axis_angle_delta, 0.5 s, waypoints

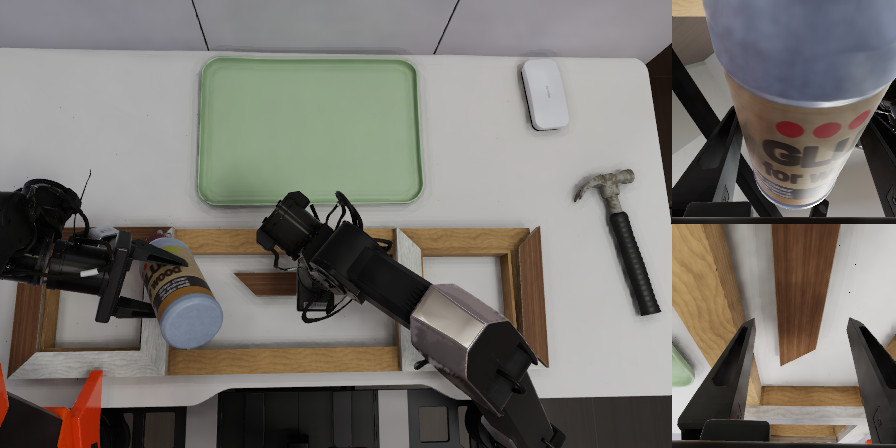R 239 1 58, 0 21 -98, -100 1 1, 56. L 217 169 171, -17 -91 -39, 79 -36 49, 67. Camera 146 1 873, 21 -6 -98, -2 -100 6

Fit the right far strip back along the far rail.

right position: -0.1 0.1 -3.0; rotation: -0.97 -0.02 0.24 0.6; gripper: 5.7
left position: 0.0 0.0 -0.3; rotation: 0.23 0.97 -0.04 1.1; gripper: 4.7
